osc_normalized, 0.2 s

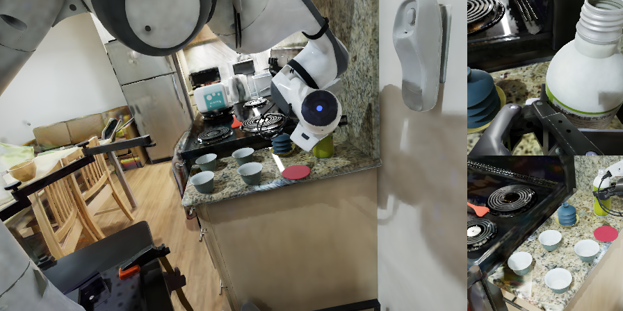R 799 185 105, 64 64 -43, 70 -71 0, 64. Camera 229 -386 393, 36 85 -38, 85 -47 -23

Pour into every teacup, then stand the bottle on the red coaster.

[-0.005, -0.001, 0.040, 0.000, 0.000, 0.000, 0.45]
